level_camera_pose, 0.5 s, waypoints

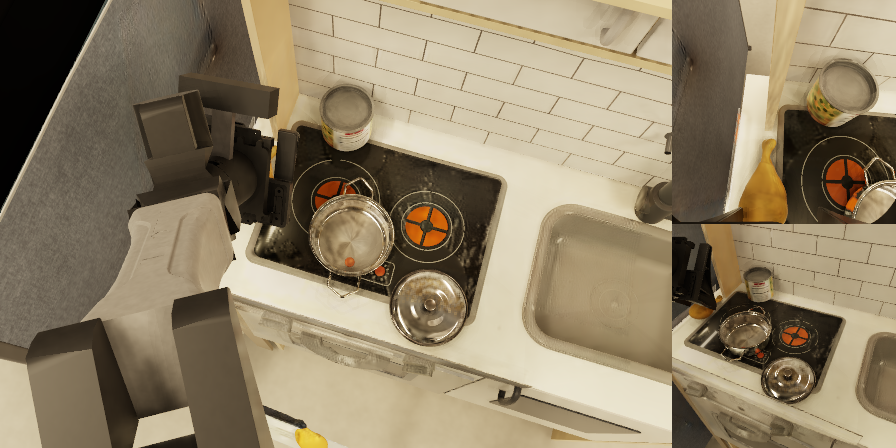R -94 705 264, 26 77 59, 96 -12 -26, 64. Camera 819, -1 95 30, 100 1 0
R477676316526577559596488474064

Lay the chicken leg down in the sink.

R476681318523575562597490476064
